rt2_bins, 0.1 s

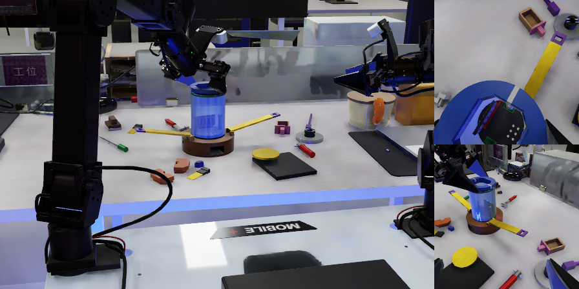R 279 -242 189, 61 77 -19, 78 -62 0, 86. L 412 20 144, 45 -53 -72, -77 -64 -1, 81. Camera -726 238 437, 92 -19 -35, -20 -98 1

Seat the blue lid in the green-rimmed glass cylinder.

0 128 128 128 128 128 128 0 128 128 128 128 128 128 139
